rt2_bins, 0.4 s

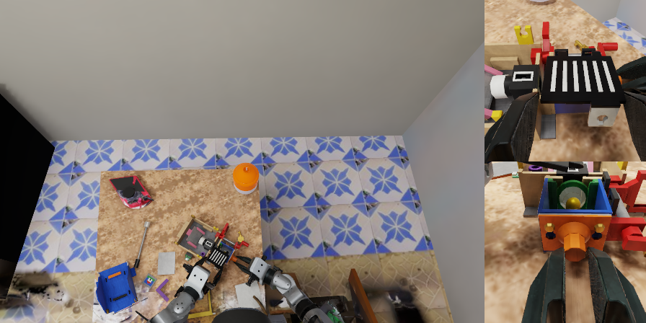R 261 5 26, 49 83 -25, 86 -50 1, 13. L 244 80 83, 75 -50 -42, -55 -83 1, 54. Camera 73 13 1146, 44 -3 -90, -3 -100 2

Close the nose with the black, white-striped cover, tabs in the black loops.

0 128 128 128 128 128 128 255 128 127 124 129 130 131 211
